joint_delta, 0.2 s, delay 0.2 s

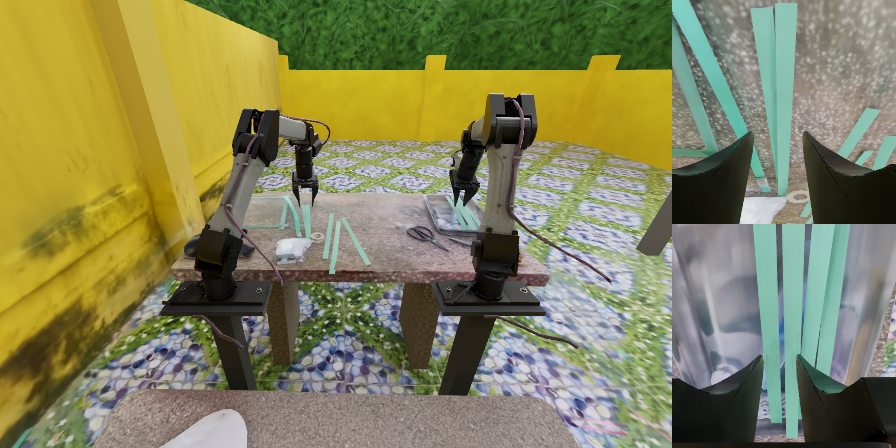R joints -13 120 94 -46 -2 -6, 430 -407 55, 31 -4 -95, -12 -99 0, 28. L joints -19 136 120 -66 -4 -26, 436 151 51, 15 2 -99, 12 -99 -1, 42. Camera -501 42 469, 88 0 -48, 0 -100 0

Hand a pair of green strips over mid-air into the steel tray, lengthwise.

R500500500500500500501 L503495465533504498501
